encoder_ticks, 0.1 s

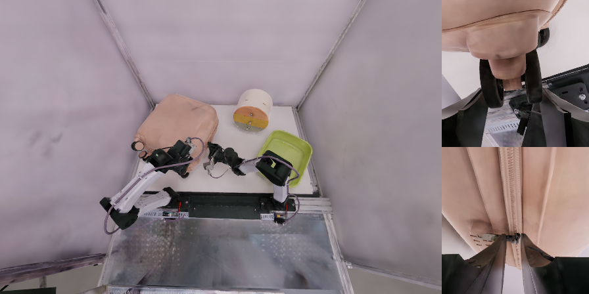R joints 54 110 46 54 -6 -90, 315 102 125, 49 86 -17, 9 14 99, 13. L joints -39 55 64 -77 -19 -3, 154 249 194, 47 3 -88, -46 -84 -28, 49. Camera -165 19 969, 49 1 -87, 2 -100 0
2668,3300,2570,2664,1980,1019,13,1609,2674,2772,1172,1836,2015,49

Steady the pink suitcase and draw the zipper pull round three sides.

2643,3297,2583,2643,1948,1008,0,1611,2675,2765,1187,1837,1965,9
